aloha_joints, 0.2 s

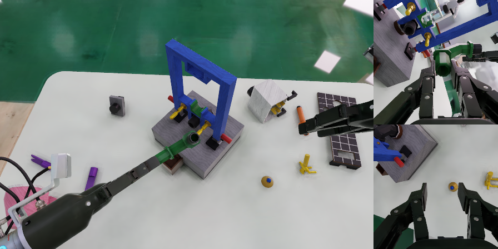R joints 143 -36 -114 70 -57 -67 98, 460 -244 229, 24 38 -89, 6 -92 -38, 45. L joints -42 37 58 -66 -13 58 -2, 397 86 199, 61 -79 -9, -27 -32 91, 22. Camera 238 -3 651, 49 4 -87, 2 -100 -3
[-0.732, 0.643, 1.008, -1.146, -0.224, 1.006, -0.040, 0.23, 2.504, -0.634, -1.997, 1.224, -0.994, -1.170, 1.702, 0.47]

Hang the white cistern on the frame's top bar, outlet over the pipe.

[-0.693, 0.680, 0.988, -1.161, -0.291, 0.982, -0.060, 0.10, 2.491, -0.610, -2.006, 1.213, -1.004, -1.146, 1.717, 0.49]
